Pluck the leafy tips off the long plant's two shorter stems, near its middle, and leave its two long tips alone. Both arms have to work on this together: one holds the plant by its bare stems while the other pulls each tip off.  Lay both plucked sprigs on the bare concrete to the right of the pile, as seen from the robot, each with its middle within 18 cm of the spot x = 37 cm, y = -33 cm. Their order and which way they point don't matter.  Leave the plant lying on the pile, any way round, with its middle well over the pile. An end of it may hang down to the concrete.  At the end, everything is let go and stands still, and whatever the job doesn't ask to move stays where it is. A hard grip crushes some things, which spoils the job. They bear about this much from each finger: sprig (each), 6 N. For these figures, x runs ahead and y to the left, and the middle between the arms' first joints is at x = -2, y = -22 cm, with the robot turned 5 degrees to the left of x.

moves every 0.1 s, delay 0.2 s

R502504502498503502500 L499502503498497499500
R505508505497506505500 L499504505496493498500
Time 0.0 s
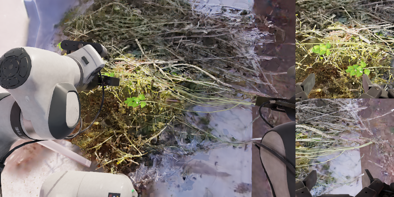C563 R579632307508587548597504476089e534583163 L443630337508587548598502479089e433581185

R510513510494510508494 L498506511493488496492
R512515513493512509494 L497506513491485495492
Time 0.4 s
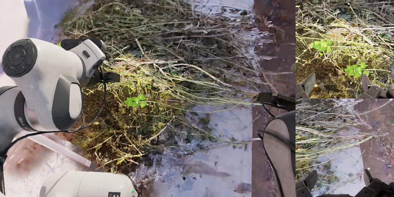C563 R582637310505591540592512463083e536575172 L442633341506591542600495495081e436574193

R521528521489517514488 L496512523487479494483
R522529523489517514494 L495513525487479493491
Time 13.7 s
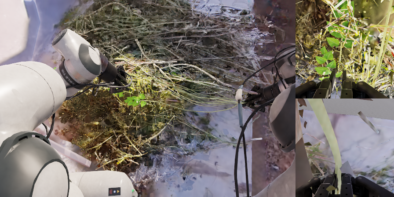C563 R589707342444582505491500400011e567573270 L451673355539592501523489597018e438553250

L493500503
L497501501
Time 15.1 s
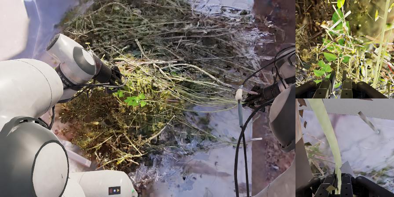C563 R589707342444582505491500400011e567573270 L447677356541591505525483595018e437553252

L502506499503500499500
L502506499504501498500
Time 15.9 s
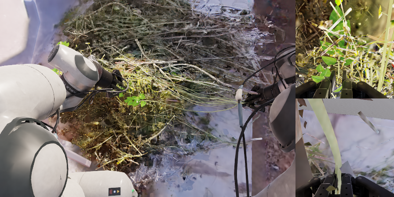C563 R589707342444582505491500400011e567573270 L448682355544589511527475593018e437553252

L502506501
L502506500
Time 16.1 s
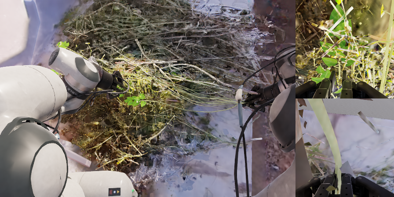C563 R589707342444582505491500400011e567573270 L449683355544589513528473592018e437553252

L502507500
L502506501
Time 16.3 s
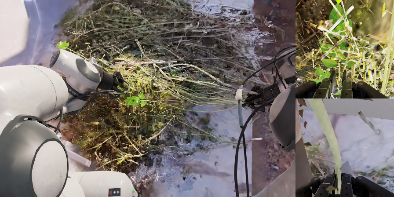C563 R589707342444582505491500400011e567573270 L449684355545589513528473592018e437553253

L502506501
L503506501
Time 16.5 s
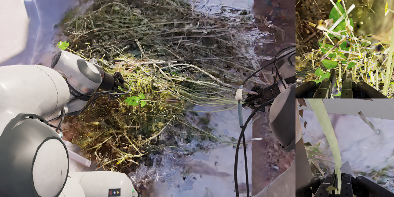C563 R589707342444582505491500400011e567573270 L449686355545589513528473592018e437553254

L503505501
L503506501
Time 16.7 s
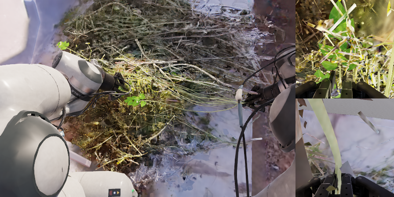C563 R589707342444582505491500400011e567573270 L450686355545588513528472592018e437553255

L503506502
L503505501
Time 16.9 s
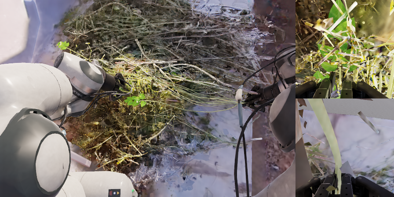C563 R589707342444582505491500400011e567573270 L450687355545588513528473592018e437554256

L503505501
L503504501
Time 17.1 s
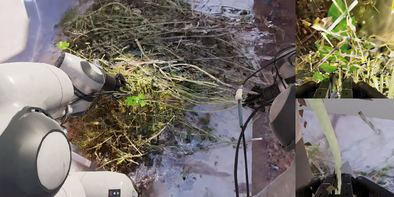C563 R589707342444583505491500400011e567573270 L451689355545588513527472592018e437554257

L503503501
L503502501
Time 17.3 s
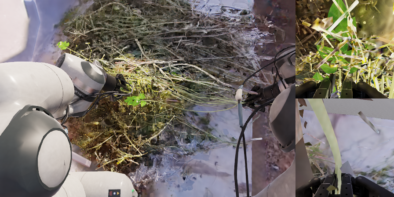C563 R589707342444583505490500400011e567573270 L451689355545588513527472592018e437554257

L500500500
hold
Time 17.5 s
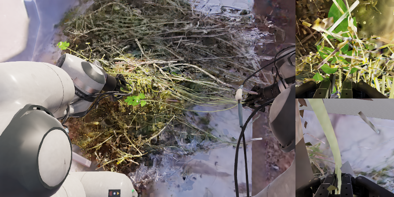C563 R589707342444583505490500400011e567573270 L451689355545588514527472592018e437554257

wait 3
L500501500500500500487
L499500500500500500487
L499501499500500500490
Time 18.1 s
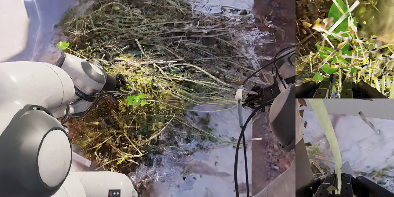C563 R589707342444583505491500400011e567573270 L451689356545588514527472592015e437554257

L500502498
L500498499
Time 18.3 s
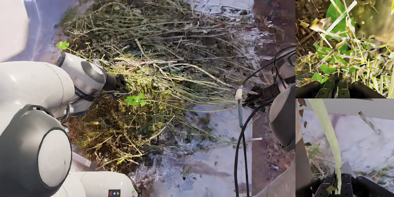C563 R589707342444583505491500400011e567573270 L451689356545588514527472592005e437554257

L500494500
L500488500
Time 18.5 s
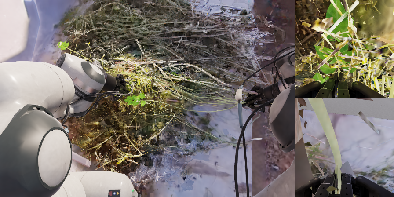C563 R589707342444583505491500400011e567573270 L451689355545588514527472592005e437554257

L500483500
L500478500
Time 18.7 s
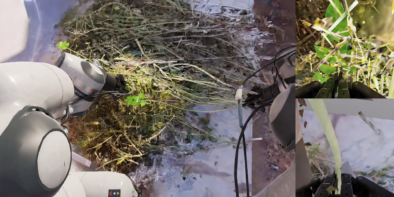C563 R589707342444582505491500400011e567573270 L451687355545588513528472592005e437554256

L500474500
L500473500
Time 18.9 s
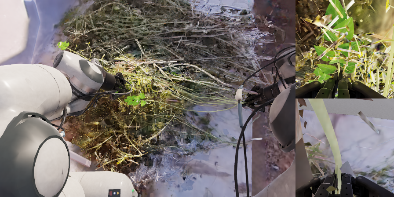C563 R589707342444582505491500400011e567573270 L451683355545588514527472592005e437553252

L500474501
L500480501
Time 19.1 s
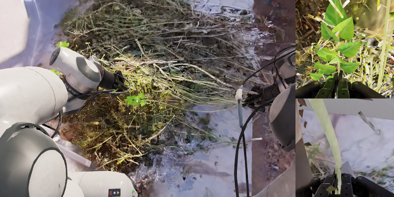C563 R589707342444582505491500400011e567573270 L451678355545588514527472592005e437553248

L500483501
L500490500
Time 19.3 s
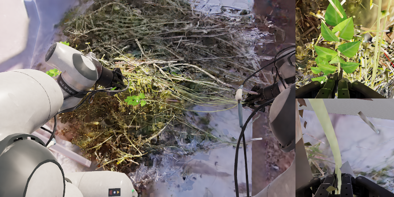C563 R589707342444582505491500400011e567573270 L451674355545588514527472592005e437553246

L500495500
hold
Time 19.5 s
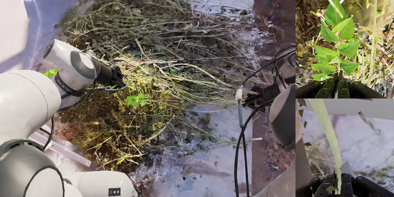C563 R589707342444582505491500400011e567573270 L451672355545588514527472592005e437553244

hold
L500498502
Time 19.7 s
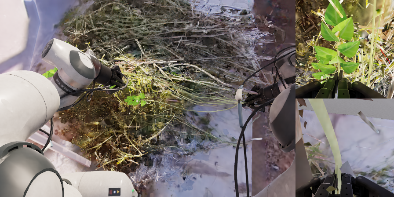C563 R589707342444582505491500400011e567573270 L451672355545588513527472592005e437553244

L500498502
L500498501
hold
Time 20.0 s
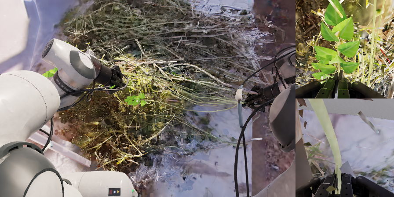C563 R589707342444582505491500400011e567573270 L451672355545588514528472592005e437553244

hold
L507500498
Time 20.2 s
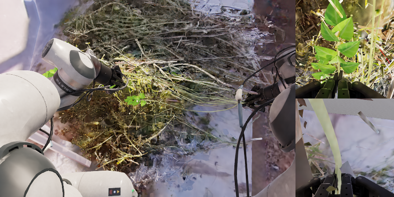C563 R589707342444582505491500400011e567573270 L451672355545588514527472592005e437553244

L513501495
L525502491
L531502488
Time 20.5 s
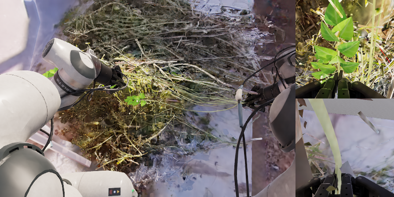C563 R589707342444582505491500400011e567573270 L453672355545589513528472592005e438553243

L542503485
L547504483
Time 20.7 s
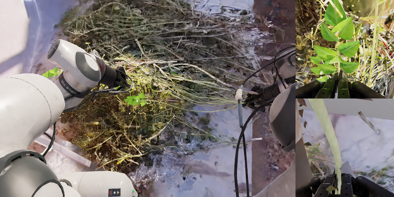C563 R589707342444582505491500400011e567573270 L459672352545589513528472592005e438553240

L554505480
L558505479
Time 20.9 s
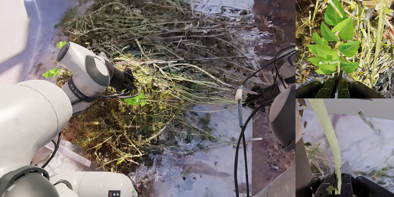C563 R589707342444582505491500400011e567573270 L469673349545589513528472592005e439554238

L560504478
L560504478
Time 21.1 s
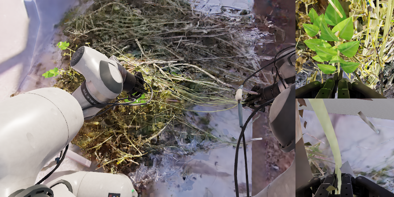C563 R589707342444582505491500400011e567573270 L481674344545589513528472592005e440554235

L559505478
L559505479
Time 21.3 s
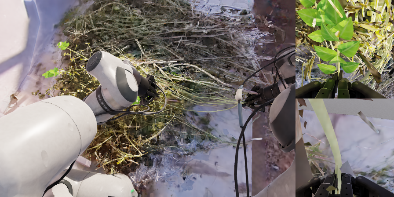C563 R589707342444582505491500400011e567573270 L494675339545589513528472592005e441554234

L559506479
L560505480
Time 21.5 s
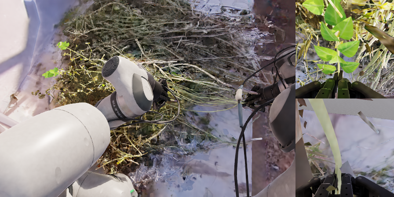C563 R589707342444582505491500400011e567573270 L506676334544589513528472592005e442554234

L560505479
L560505480
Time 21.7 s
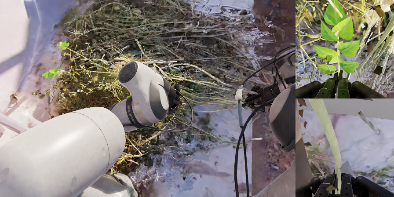C563 R589707342444582505491500400011e567573270 L518677330545589513528472592005e444554236

L559507480
L559509480
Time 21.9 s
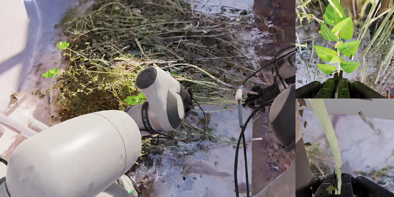C563 R589707342444582505491500400011e567573270 L531678325545588513528472592005e447554240

L557517481
L555524482
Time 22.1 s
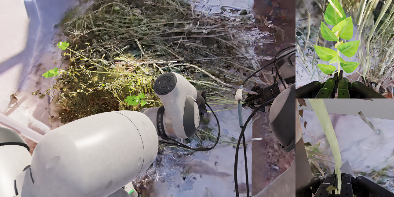C563 R589707342444582505491500400011e567573270 L543679320545588513528472592005e451554246

L548537485
L543545488
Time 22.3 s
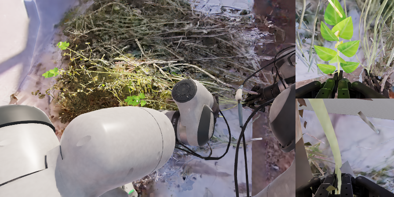C563 R589707342444582505491500400011e567573270 L555684316545588513528472592005e456556255

L533553492
L527556494
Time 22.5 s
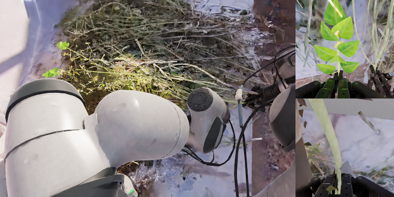C563 R589707342444582505491500400011e567573270 L563693313545589513528473592005e464560266

L517551497
L511546499
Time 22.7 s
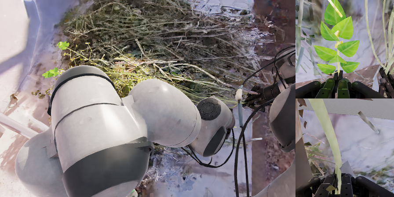C563 R589707342444582505491500400011e567573270 L569705311545589513527473592005e473567274

L506536501
L506530501
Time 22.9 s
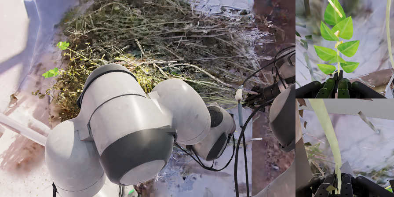C563 R589707342444582505491500400011e567573270 L571715310545589513527472592005e480573280

L505519500
L503513501
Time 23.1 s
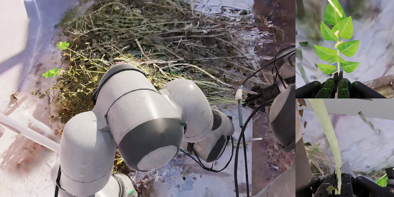C563 R589707342444582505491500400011e567573270 L572721310545589513527472592005e484578284

L500505501
L500503501
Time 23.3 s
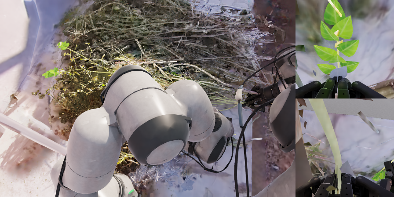C563 R589707342444582505491500400011e567573270 L573723310545588513527472592005e485580285

hold
hold
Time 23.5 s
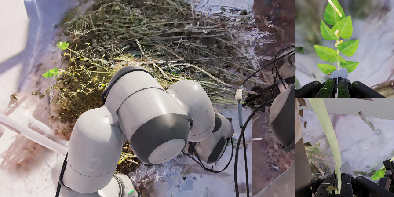C563 R589707342444582505491500400011e567573270 L573724310545588513527472592005e486581285

hold
hold
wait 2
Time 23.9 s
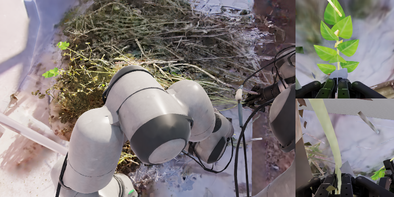C563 R589707342444582505491500400011e567573270 L573724310545588513527472592005e486581285

hold
hold
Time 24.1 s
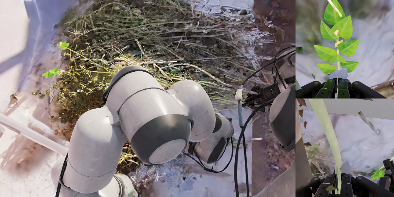C563 R589707342444582505491500400011e567573270 L573724310545588514527472592005e486581285

L500499500500500500517
L500499500500500500517
L499493500500500500514
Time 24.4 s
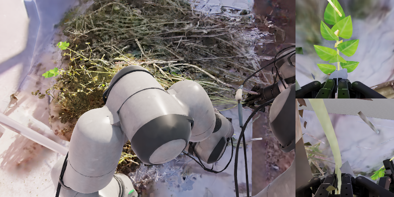C563 R589707342444582505491500400011e567573270 L573724310545588514527472592007e486581285

L498487500500500500505
L496476500
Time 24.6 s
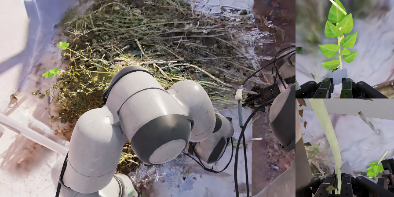C563 R589707342444583505491500400011e567573270 L573724310545588514527472592022e486580285

L495470499
L494459499
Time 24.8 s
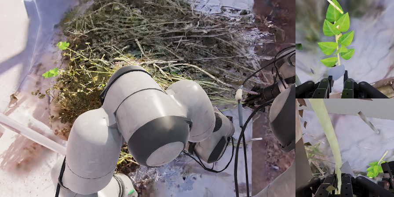C563 R589707342444583505491500400011e567573270 L573719311545588514527471592022e484577283

L493452499
L486443502
